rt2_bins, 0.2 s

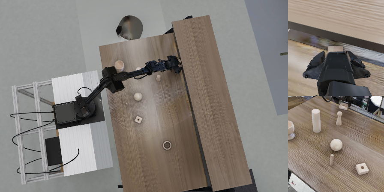R 493 122 38, 63 18 -76, 27 -96 -1, 51. Camera 249 -237 1323, 3 18 -98, 98 -22 -1

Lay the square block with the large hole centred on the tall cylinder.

0 132 130 123 128 128 128 0
